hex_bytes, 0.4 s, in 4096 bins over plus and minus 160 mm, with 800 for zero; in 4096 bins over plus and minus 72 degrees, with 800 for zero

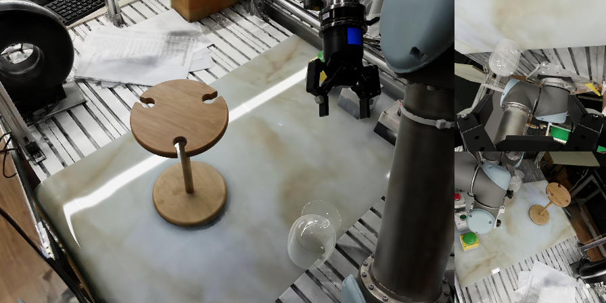R 230 546 495, 2 55 -83, 94 27 19, 87. Camera 709, 1 80 60, 100 -1 0

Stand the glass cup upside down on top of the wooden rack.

6E5595B3081959E95100A
